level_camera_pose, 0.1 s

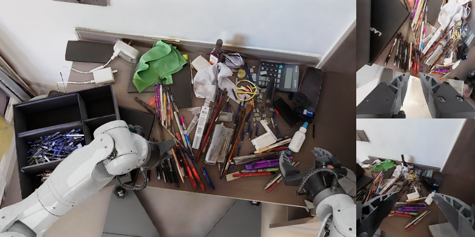R 315 913 210, -13 59 80, 99 2 14, 79. L -38 999 216, 38 92 10, 84 -39 38, 21. Camera 1148, 0 95 32, 100 0 0
R579728303487559580599502514079 L491750304538592510584461538021

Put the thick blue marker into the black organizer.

L507755299539592498585465540021
